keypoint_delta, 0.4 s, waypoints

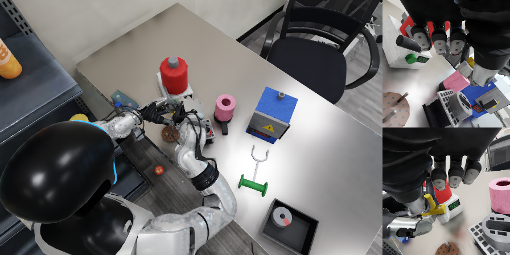R -47 617 357, -68 70 21, -31 -2 -95, 11, tips 15 -91 134, 14 -116 132, 15 -88 86, 26 -92 78, 38 -100 70. L -51 641 358, 86 41 -30, 32 1 95, 28, tips 5 82 131, 5 127 130, 11 95 81, 26 99 78, 41 102 69. Camera 781, 0 89 45, 100 0 0

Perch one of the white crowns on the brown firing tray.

R500500500497500489504501511i500500500l500500500 L502501500497504499501504508
